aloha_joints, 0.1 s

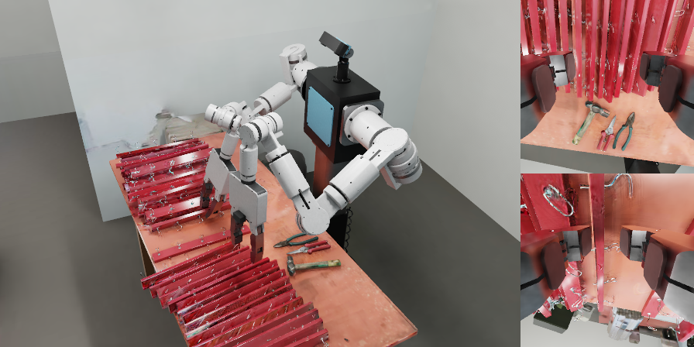R joints 165 -113 34 50 -147 107 -134, 552 -60 45, 28 -12 -95, -11 98 -16, 50. L joints -149 -80 129 -103 -55 135 -79, 512 351 174, 4 3 -100, 26 -97 -2, 102. Camera 871 1474 1298, -28 -78 -56, -94 34 0
[-2.595, -1.390, 2.249, -1.800, -0.961, 2.357, -1.377, 1.00, 2.887, -1.964, 0.597, 0.878, -2.558, 1.869, -2.333, 0.49]

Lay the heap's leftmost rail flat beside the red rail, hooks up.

[-2.593, -1.394, 2.253, -1.806, -0.961, 2.359, -1.384, 0.99, 2.888, -1.989, 0.594, 0.845, -2.565, 1.854, -2.323, 0.46]
